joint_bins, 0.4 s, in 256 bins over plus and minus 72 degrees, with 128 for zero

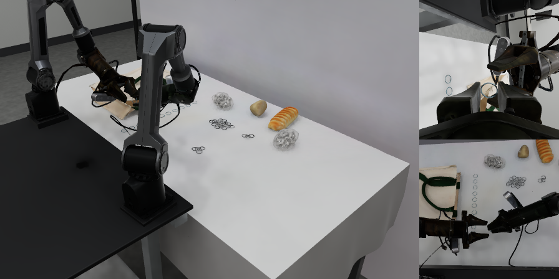R joints 28 120 -55 94 64 -46, 209 71 165, -25 89 -37, 9 40 91, 21. L joints 0 102 -23 -88 64 -28, 203 103 165, 10 -92 -38, -97 -18 18, 46. Camera -383 -967 727, 56 64 -52, 75 -66 0

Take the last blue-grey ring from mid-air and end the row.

128 128 128 128 128 128 43 125 131 126 124 127 130 116
